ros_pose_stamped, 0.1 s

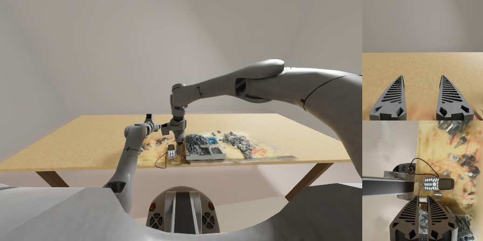R 230 30 67, 0 0 -100, 99 11 0, 27. L 509 224 93, 89 -1 -45, -1 -100 1, 119. Base. Camera -245 23 554, 88 -2 -48, -2 -100 1
right_pose: {position: {x: 0.2297, y: 0.0295, z: 0.0674}, orientation: {x: -0.666, y: -0.746, z: -0.001, w: 0.003}}
right_gripper: {position: 0.0275}
left_pose: {position: {x: 0.5091, y: 0.2245, z: 0.0929}, orientation: {x: 0.852, y: 0.000, z: 0.523, w: 0.006}}
left_gripper: {position: 0.1189}
base: {forward: 0.0000, left: 0.0000, turn_left: 0.000}

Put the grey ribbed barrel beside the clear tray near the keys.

right_pose: {position: {x: 0.2304, y: 0.0160, z: 0.0870}, orientation: {x: -0.666, y: -0.746, z: -0.002, w: 0.002}}
right_gripper: {position: 0.0193}
left_pose: {position: {x: 0.5091, y: 0.2245, z: 0.0929}, orientation: {x: 0.853, y: 0.000, z: 0.523, w: 0.006}}
base: {forward: 0.0000, left: -0.0001, turn_left: 0.000}
